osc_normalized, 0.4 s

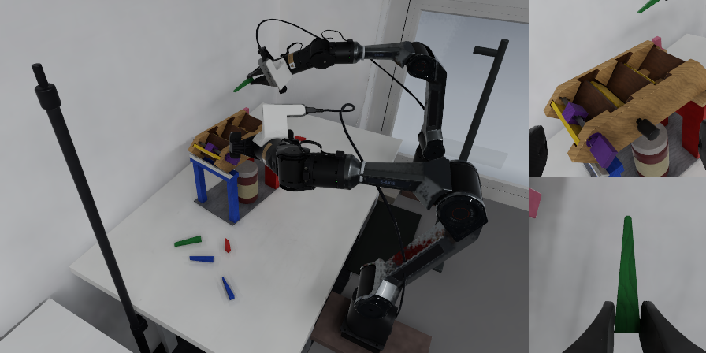R 522 -116 298, 88 17 -45, 42 20 89, 14. L 336 192 321, 73 -61 -31, -67 -73 -15, 88. Camera -27 787 775, 38 -68 -63, -87 -49 0

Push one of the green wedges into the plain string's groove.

[-0.124, 0.244, 0.047, -0.326, -0.102, 0.274, 1.00, 0.003, -0.006, 0.012, -0.017, -0.008, 0.002, -0.99]
